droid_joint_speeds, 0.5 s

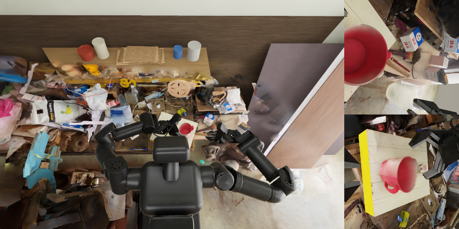R joints 57 -69 -37 -130 -41 21 43, 324 -269 163, 31 70 -64, 91 -41 -1, 20. L joints -56 34 -73 -114 72 49 7, 379 -92 140, 18 -73 -66, -93 -34 12, 106. Camera -149 12 1321, 49 -3 -87, -2 -100 2

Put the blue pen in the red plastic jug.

[0.00, 0.00, 0.00, 0.00, 0.00, 0.00, 0.00, 0.81, -0.02, 0.04, 0.03, -0.04, 0.07, 0.04, 0.01, 0.48]
